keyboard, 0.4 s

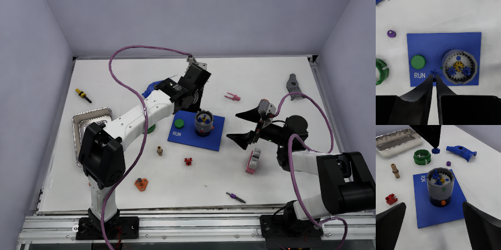R 168 811 464, -91 1 42, 42 0 91, 85. L 18 796 537, 16 77 62, 97 -2 -23, 6. Camera 969, 0 87 50, 100 -1 0

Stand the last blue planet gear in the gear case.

L> d37 f2 w2 e1 x6
